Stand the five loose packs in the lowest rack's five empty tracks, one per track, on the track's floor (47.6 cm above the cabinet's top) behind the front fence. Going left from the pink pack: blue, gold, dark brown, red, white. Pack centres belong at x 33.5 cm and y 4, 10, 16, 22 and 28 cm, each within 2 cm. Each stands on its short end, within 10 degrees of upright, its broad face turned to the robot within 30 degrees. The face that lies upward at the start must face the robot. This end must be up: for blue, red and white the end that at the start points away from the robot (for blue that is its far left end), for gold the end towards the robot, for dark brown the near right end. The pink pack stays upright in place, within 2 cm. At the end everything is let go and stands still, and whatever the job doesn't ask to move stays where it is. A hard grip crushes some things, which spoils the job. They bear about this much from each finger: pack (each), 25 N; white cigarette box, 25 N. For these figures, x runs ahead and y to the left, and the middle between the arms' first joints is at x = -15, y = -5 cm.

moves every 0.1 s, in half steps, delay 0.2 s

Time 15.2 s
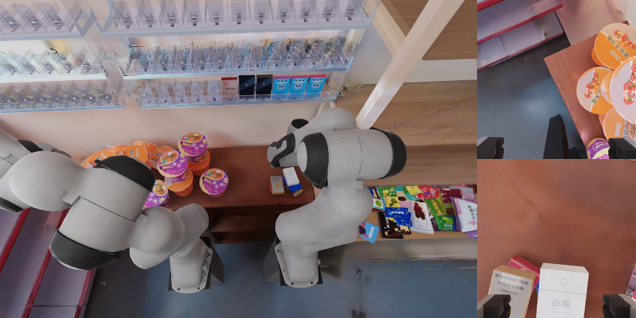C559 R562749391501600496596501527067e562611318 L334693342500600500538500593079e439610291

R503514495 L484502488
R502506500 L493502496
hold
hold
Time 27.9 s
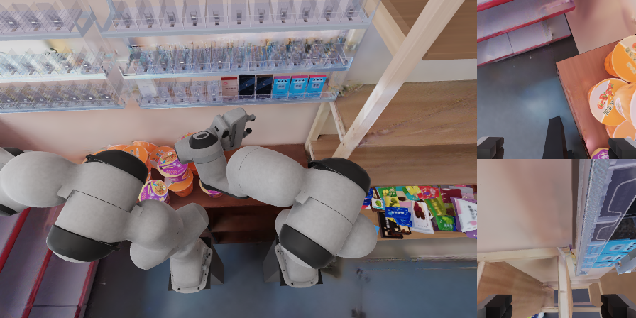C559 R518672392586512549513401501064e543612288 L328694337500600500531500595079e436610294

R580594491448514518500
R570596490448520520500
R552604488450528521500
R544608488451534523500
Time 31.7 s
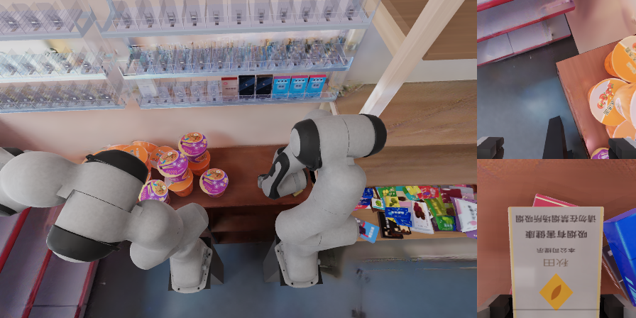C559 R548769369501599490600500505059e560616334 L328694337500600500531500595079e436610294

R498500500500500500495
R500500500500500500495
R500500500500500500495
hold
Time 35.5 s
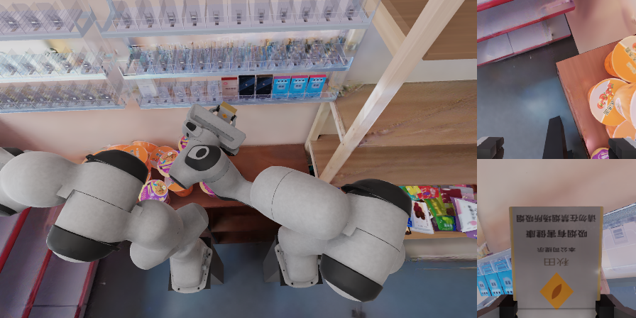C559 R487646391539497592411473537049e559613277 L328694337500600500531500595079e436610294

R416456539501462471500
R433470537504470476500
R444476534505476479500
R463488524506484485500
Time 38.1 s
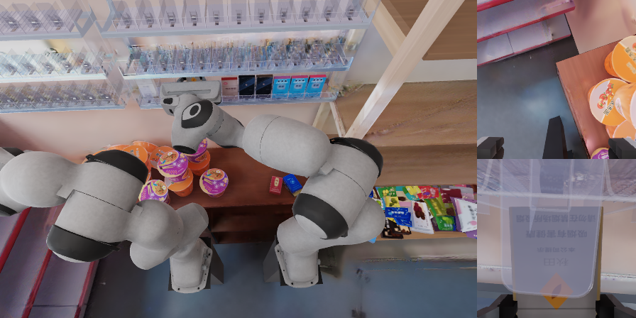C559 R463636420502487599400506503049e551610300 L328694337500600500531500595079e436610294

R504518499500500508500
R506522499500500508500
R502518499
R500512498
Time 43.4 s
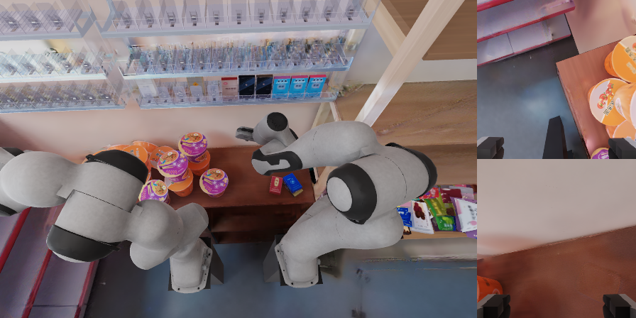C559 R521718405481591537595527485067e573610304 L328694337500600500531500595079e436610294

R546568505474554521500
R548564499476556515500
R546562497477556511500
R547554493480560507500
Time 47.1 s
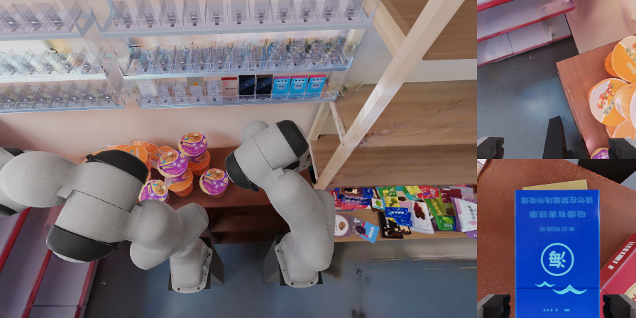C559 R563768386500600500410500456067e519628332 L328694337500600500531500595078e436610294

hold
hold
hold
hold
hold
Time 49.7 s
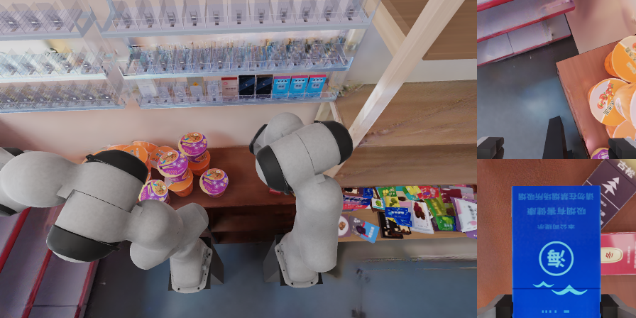C559 R547753396488599510478507403053e539615322 L328694337500600500531500595078e436610294

R458464519519434498500
R457460516519436498500
R458454511519436496500
R461450507520436495500
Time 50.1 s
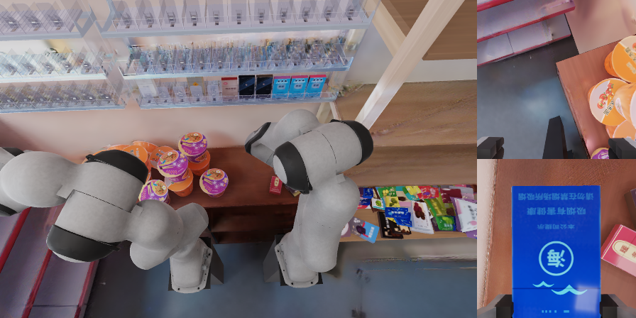C559 R536745402482597517534522408053e553612321 L328694337500600500531500595078e436610294

R459440507523430489500e585494465
R451428507525430490500
R457428498524438485500
R464434495525442483500
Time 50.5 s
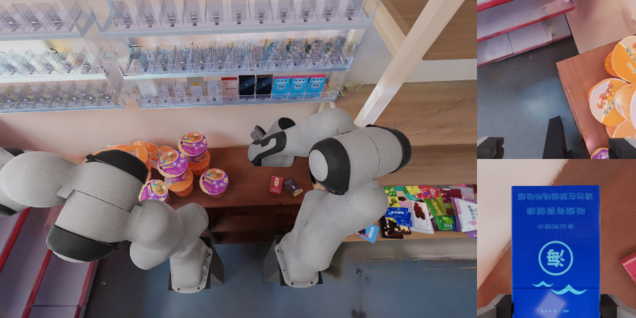C559 R529736403479595521569530434052e568611317 L328694337500600500531500595078e436610294

R465430492526442479500
R466428488524444477500
R468426486525448471500
R468428486528448468500
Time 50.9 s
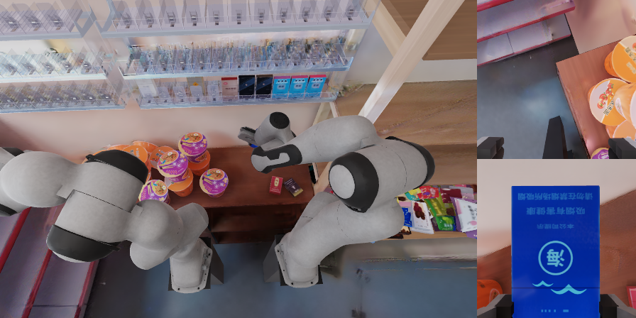C559 R520722402480594529594527477052e576610307 L328694337500600500531500595078e436610294

R471432483529450464500
R474432481528452461500
R476432480526454459500
R474432479527456457500
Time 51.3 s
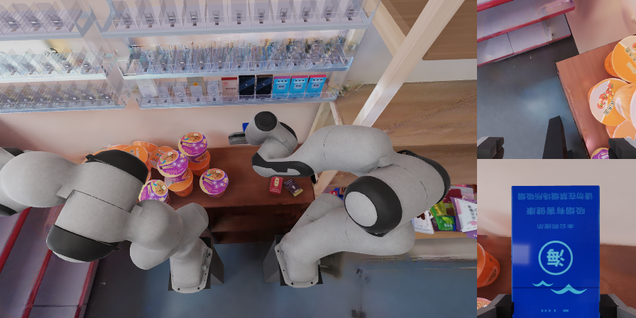C559 R513708399490591541598503519052e580611296 L328694337500600500531500595078e436610294

R476434480525456455500
R476436480523458454500
R476436482522460452500e503506470
R473436483522460450500e500506473
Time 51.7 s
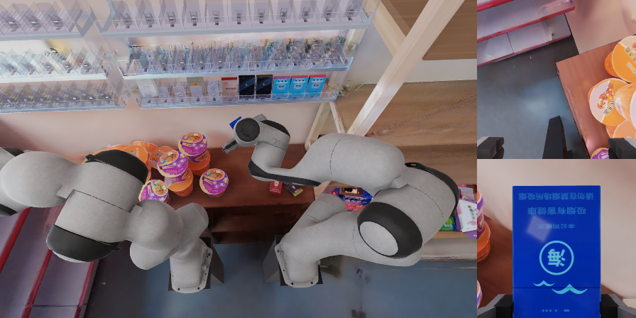C559 R508694395502583556581466548053e584613288 L328694337500600500531500595078e436610294

R475436486521460447500
R478436489519462449500
R476436488519464449500
R474436490517462447500
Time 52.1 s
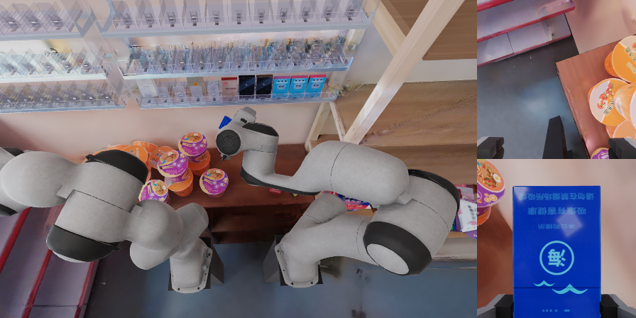C559 R502681392512571570544433560053e584614284 L328694337500600500531500595078e436610294

R475436494516464444500
R476436496516466444500
R475436500516466444500
R472440504514466444500
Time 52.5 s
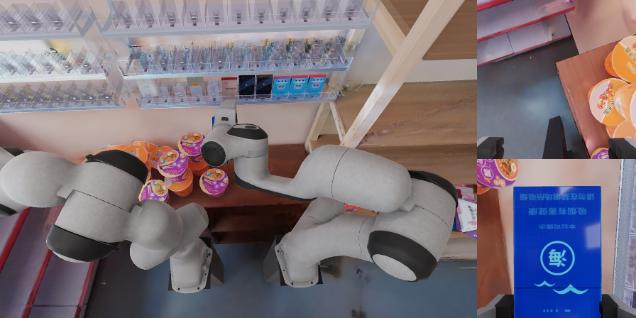C559 R497668390517556581496418557053e584614283 L328694337500600500531500595078e436610294

R473438510514466442500
R471438511514468442500
R472440514516470442500
R473440518516470442500e485498494
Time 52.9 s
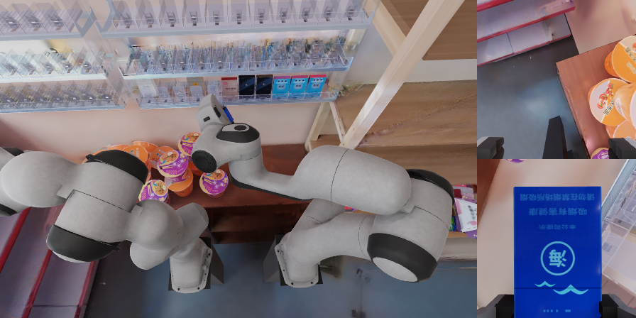C559 R491655391516539591447426541053e583614283 L328694337500600500531500595078e436610294

R472442522518472441500e483496496
R474442524520472441500
R471446528522476442500
R474448531522478444500
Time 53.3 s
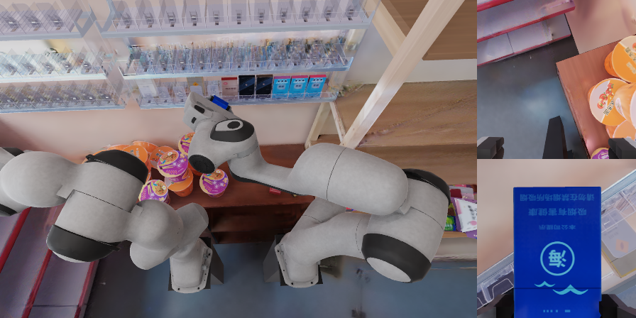C559 R486643395509522597413454519053e580613283 L328694337500600500531500595078e436610294

R478456530521482454500
R482466524519486463500
R488478514512492474500
R492486508508494483500
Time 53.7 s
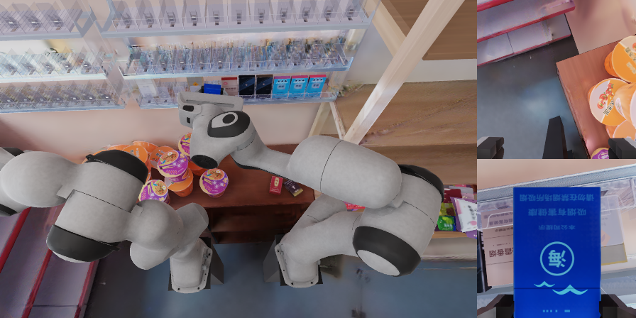C559 R481634401501505600401489501053e577612285 L328694337500600500531500595078e436610294

R495490503504496493500
R500496502
hold
hold
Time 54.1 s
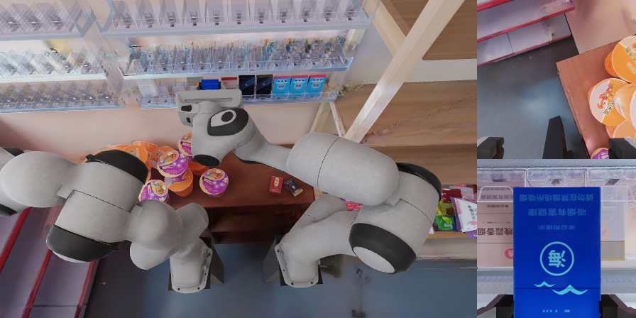C559 R479631403498500600400500498053e576611286 L328694337500600500531500595078e436610294

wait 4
R502500527
R501502554
R500504570
R497502563
R495498536499500496500
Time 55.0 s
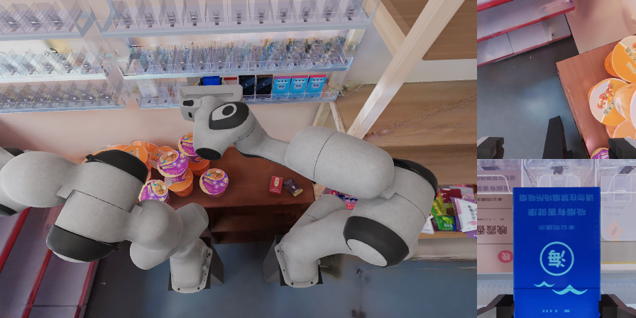C559 R480632410498500600400500498052e573611289 L328694337500600500531500595078e436610294

R497500520499500494500
R493502504499500494500
R494502501499500494500
R494502501
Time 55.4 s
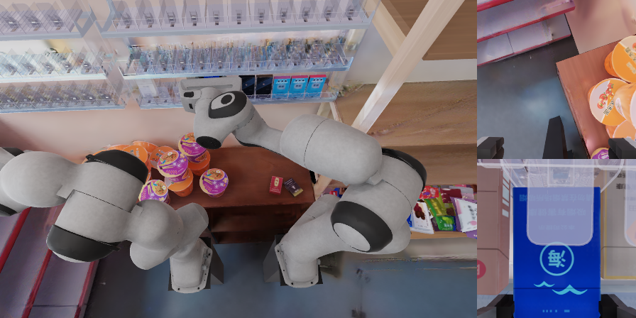C559 R479632417497500600400503497052e569609293 L328694337500600500531500595078e436610294

R494504501
R494506501
R494506501
R498504500501500502500
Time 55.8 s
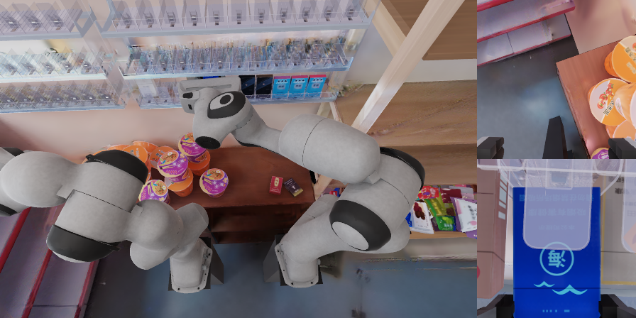C559 R478633417497501600400505497052e569609294 L328694337500600500531500595078e436610294

R502504499501500504500
R502502499
hold
hold
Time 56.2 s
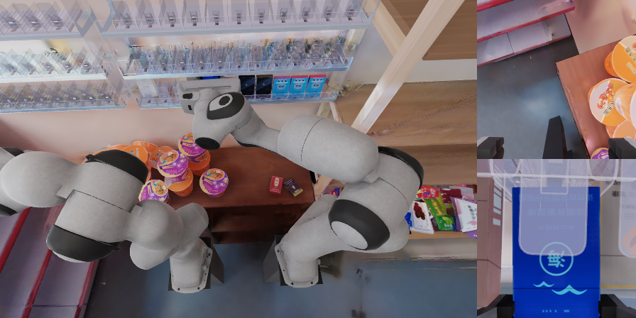C559 R478633417497500600400503497052e568609294 L328694337500600500531500595078e436610294

hold
R500500500500500500516
R500500500500500500516
R500500500500500500508
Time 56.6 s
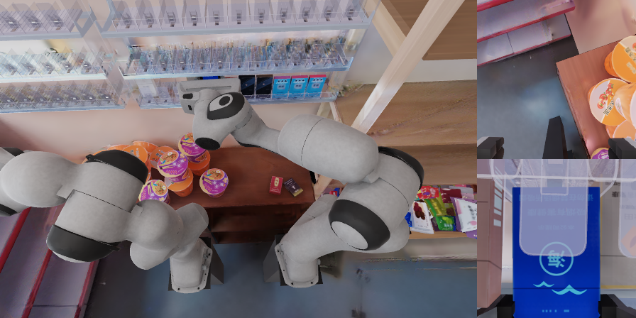C559 R478633417497500600400503497055e568609294 L328694337500600500531500595078e436610294

hold
hold
hold
hold
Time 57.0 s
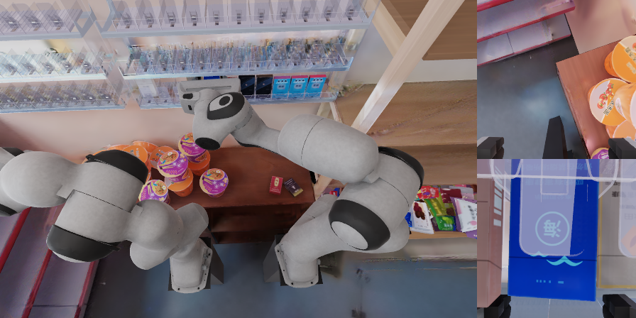C559 R478633417497500600400503497067e569609294 L328694337500600500531500595078e436610294

hold
R502498476
R501496453
R517516430495510505500
R530538427492520508500
R549572434487534511500
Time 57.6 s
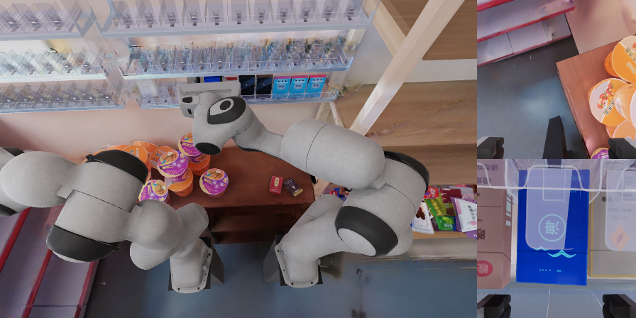C559 R479633411497500600400502497067e571610291 L328694337500600500531500595078e436610294

R559588442486540517500
R568600457481544518500
R571602464479544520500
R573600470477546517500
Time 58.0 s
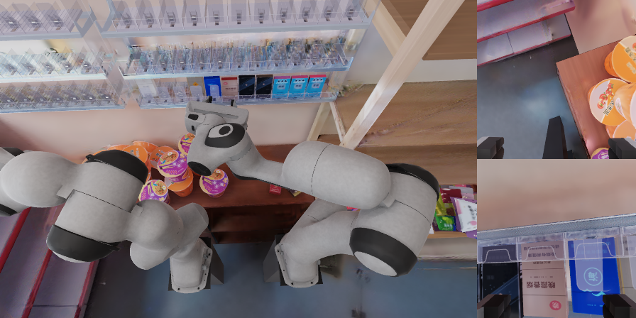C559 R490649398521511597403492522067e575611285 L328694337500600500531500595078e436610294

R572600474476546515500
R575602477480546514500
R577598479485544511500
R581600480492544506500
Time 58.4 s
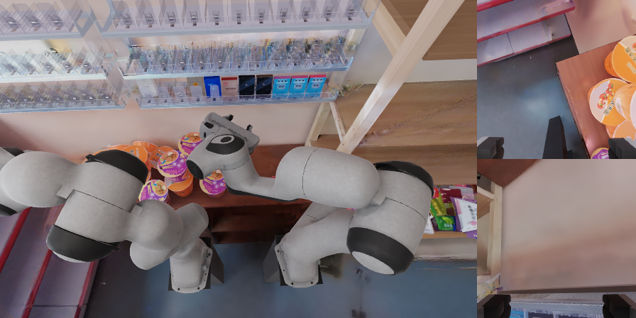C559 R506670392549530582417487555067e572611287 L328694337500600500531500595078e436610294

R581600480499544506500
R580600484498546508500
R579600488495548511500
R571590497488554516500
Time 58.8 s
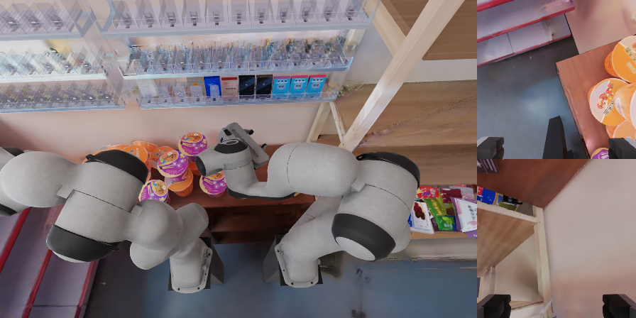C559 R524691388571537560440486579067e566610292 L328694337500600500531500595078e436610294

R564588501483558519500
R550576508478558522500
R545570509476558521500
R542568506478558522500
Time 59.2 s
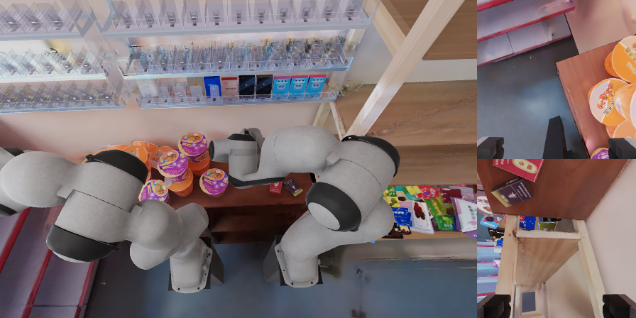C559 R539710387583550524478489597067e558609304 L328694337500600500531500595078e436610294

R540570504480560522500
R542574498490560524500
R543576492498560526500
R542576479513552530500
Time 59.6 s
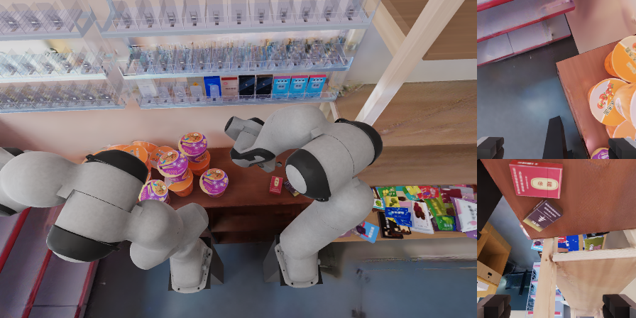C559 R550725387574564480523503597067e553611318 L328694337500600500531500595078e436610294

R541576473527548533500
R538570464537540536500
R536564463541538537500
R533562465543536537500
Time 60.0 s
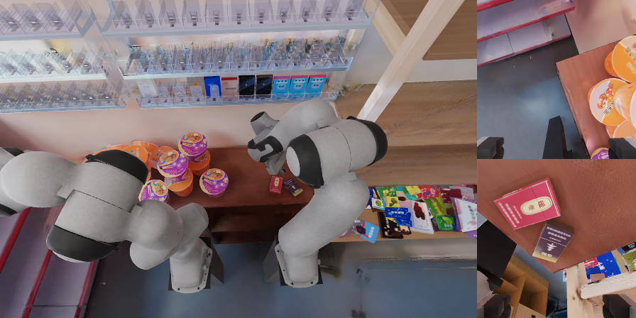C559 R559741384547582466558501582067e557612322 L328694337500600500531500595078e436610294

R531564464542534539500
R526558467537528536500
R521552472532524530500
R512542486522516520500
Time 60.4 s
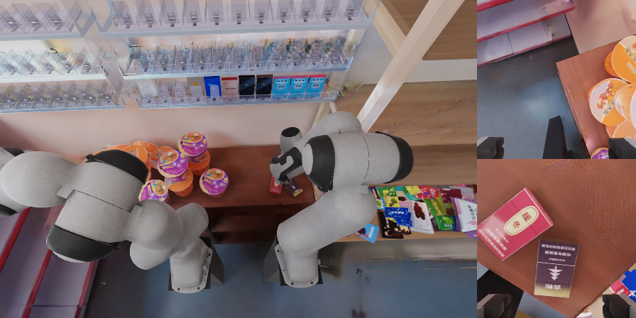C559 R566754376515598485577497563067e564610317 L328694337500600500531500595078e436610294

R508538494514508512500
R500518500505502505500
R500506502
hold
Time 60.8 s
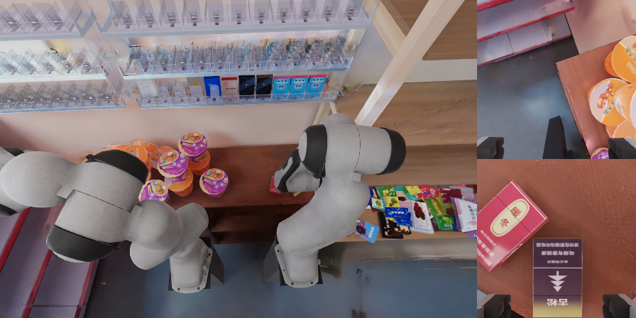C559 R568762373502600499583499555067e564612324 L328694337500600500531500595078e436610294

R504500501
hold
hold
hold
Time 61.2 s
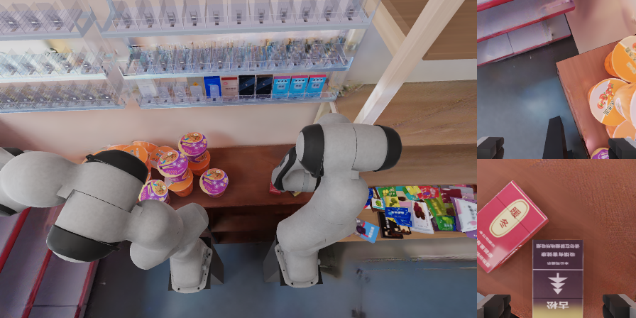C559 R568762373501600499583500555067e562612325 L328694337500600500531500595078e436610294

hold
hold
hold
R500514502
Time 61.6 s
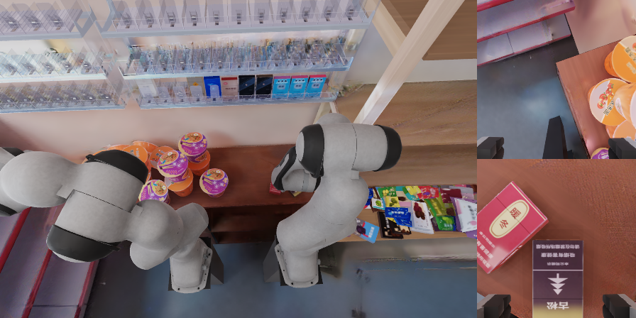C559 R568762373501600499583500555067e562613326 L328694337500600500531500595078e436610294

R500530502
R501544504
R501546504
R501540502
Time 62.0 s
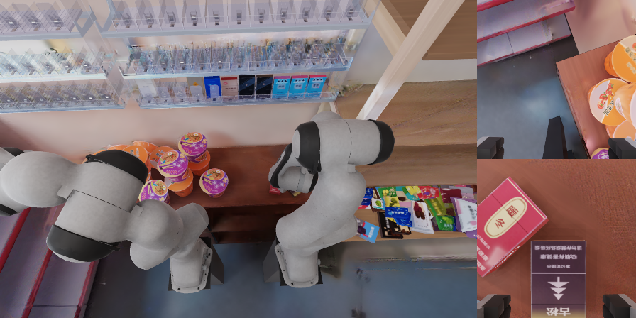C559 R568767373501600499583500555067e562615333 L328694337500600500531500595078e436610294

R500534500
R498524501
R499514504
R500504502
